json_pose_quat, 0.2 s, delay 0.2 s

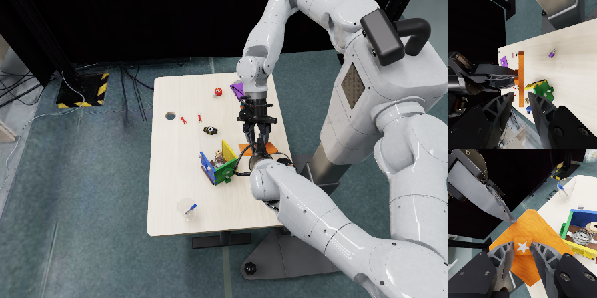R 272 -19 239, 0 71 -71, 71 -50 -50, 30. L 294 33 266, 1 -70 -71, 1 71 -70, 25. Camera 428 470 1071, -4 -50 -86, -100 9 0
{"right": {"position": [0.272, -0.019, 0.239], "rotation": [0.354, -0.853, -0.355, -0.148], "gripper": 0.030}, "left": {"position": [0.294, 0.033, 0.266], "rotation": [0.006, 0.001, 0.925, -0.380], "gripper": 0.025}}

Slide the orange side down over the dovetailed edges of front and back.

{"right": {"rotation": [0.353, -0.853, -0.355, -0.148], "gripper": 0.000}, "left": {"position": [0.293, 0.023, 0.255], "rotation": [0.004, 0.000, 0.925, -0.379], "gripper": 0.026}}
